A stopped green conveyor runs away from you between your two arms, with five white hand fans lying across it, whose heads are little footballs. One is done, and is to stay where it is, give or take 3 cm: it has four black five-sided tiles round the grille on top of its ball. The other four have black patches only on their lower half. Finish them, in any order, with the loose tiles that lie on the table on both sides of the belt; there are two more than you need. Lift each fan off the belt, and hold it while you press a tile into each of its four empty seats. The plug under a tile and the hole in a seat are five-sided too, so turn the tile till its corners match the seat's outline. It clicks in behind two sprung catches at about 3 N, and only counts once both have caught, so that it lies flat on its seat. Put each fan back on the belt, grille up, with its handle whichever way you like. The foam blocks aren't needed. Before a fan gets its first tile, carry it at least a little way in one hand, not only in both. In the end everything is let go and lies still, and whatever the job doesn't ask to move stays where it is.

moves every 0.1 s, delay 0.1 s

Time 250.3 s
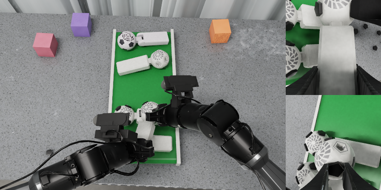C565 R507674315454581538589540522018 L498676295548578541587453486044

R499504501 L502498500
R499504501 L502498500
R499503500 L502497500
R499502500 L502497500
R500502500 L502497500
L502497500
L502497500
L502497500
L502497500
R501499499501500500514 L502498499
R503497498 L502498499
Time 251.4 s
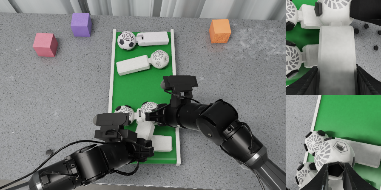C565 R507674316455581537589540522022 L498677295548578541587454486044

R504494498502500501506 L502498499
R505493497
R506490495502500502500
R507487494503500502500
R506487494503500502500
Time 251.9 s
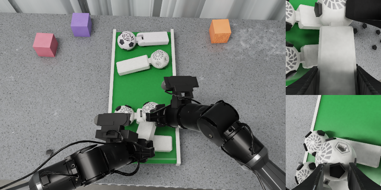C565 R508674315454580538589540523030 L499676294549577541587453484044

R504489495502500502500
R503490496 L497502501
R503491497 L497502501
R503491496 L497502501
R503491496 L497502501
R502492496 L497502501
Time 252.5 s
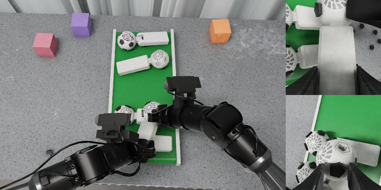C565 R508672315453579539588541523030 L500675294551576541586452483044

R502495497 L496503501
R502498499 L496504500
L496505500
L496505500
L496504500
